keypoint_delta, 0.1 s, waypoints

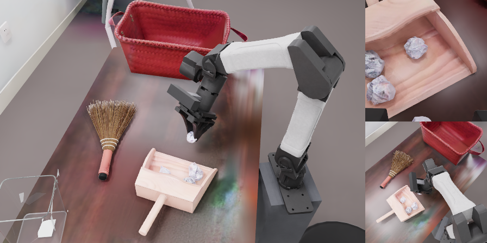R 35 767 659, -44 78 -44, -65 6 76, 21. Camera 837, 0 73 68, 100 0 0

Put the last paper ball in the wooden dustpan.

R460501484499499501511496477
